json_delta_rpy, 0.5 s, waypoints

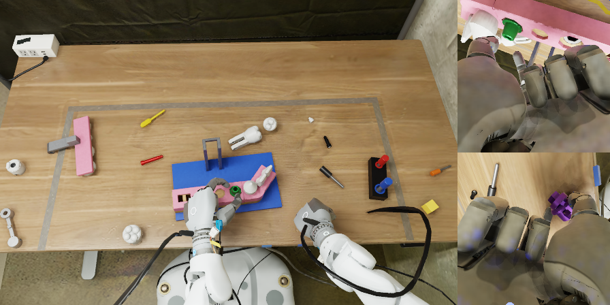R 332 -257 20, 7 -54 -84, -96 -26 8, 28, tips -63 -146 227, -60 -184 228, -31 -146 129, -10 -149 126, 9 -156 117. L 423 -27 108, 45 -56 -69, 77 64 -2, 27, tips -51 146 218, -50 183 219, -20 149 122, 1 151 118, 20 157 110. Camera 107 0 1036, 42 -2 -91, -6 -100 0

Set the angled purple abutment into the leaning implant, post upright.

{"right": {"position": {"x": 1.0, "y": -0.7, "z": 33.5}, "rotation": {"roll": -0.1, "pitch": -0.1, "yaw": -0.1}, "grip": 0.00, "index": {"index_x": 0.0, "index_y": 0.1, "index_z": 0.0}, "ring": {"ring_x": 0.0, "ring_y": -0.1, "ring_z": -0.1}}, "left": {"position": {"x": 0.0, "y": 0.0, "z": -0.1}, "grip": 0.32, "thumb": {"thumb_x": 0.1, "thumb_y": 0.2, "thumb_z": -0.1}, "index": {"index_x": 0.3, "index_y": -0.8, "index_z": -0.2}}}
